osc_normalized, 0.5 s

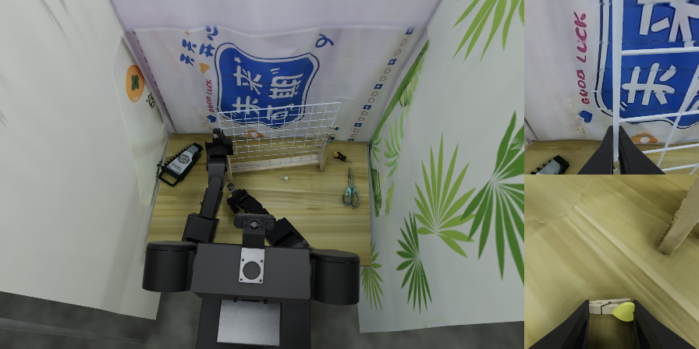R 444 146 16, 50 57 -65, 74 -67 -1, 37. L 568 169 364, 99 6 -14, 6 -100 0, 4. Camera -138 -29 1365, 47 2 -88, 6 -100 1

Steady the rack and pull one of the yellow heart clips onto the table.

[-0.010, 0.021, -0.001, 0.006, -0.013, 0.027, -0.11, 0.000, 0.000, 0.000, 0.000, 0.000, 0.000, 1.00]
